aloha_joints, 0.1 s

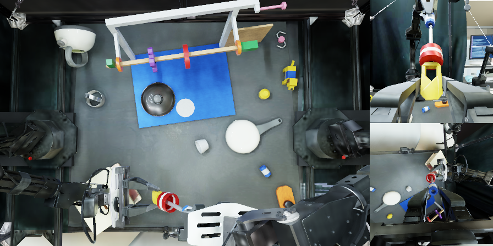R joints 18 2 -27 0 80 -65, -142 -22 387, -17 51 -84, 14 86 49, 23. L joints -38 7 54 144 87 -162, -146 69 244, 0 -94 34, -100 0 -1, 32. Camera 3 -10 870, 6 1 -100, 0 -100 -1
[-0.663, 0.122, 0.939, 2.517, 1.518, -2.827, 0.50, 0.310, 0.040, -0.465, 0.002, 1.405, -1.143, 0.36]

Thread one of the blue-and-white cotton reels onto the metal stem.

[-0.663, 0.122, 0.939, 2.517, 1.518, -2.827, 0.32, 0.307, 0.063, -0.457, 0.005, 1.391, -1.148, 0.16]
